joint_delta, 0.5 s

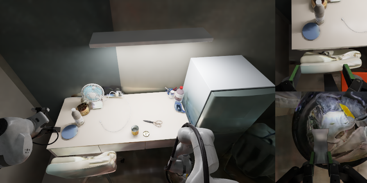R joints -9 91 0 -111 1 202 77, 335 -436 340, 0 0 -100, -100 -9 0, 29. L joints 4 -63 6 -161 2 127 11, 350 436 1124, 47 0 -88, -2 -100 -1, 91. Camera -113 -42 1866, 70 -4 -71, -7 -100 -2

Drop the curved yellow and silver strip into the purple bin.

R496494501492499500498481
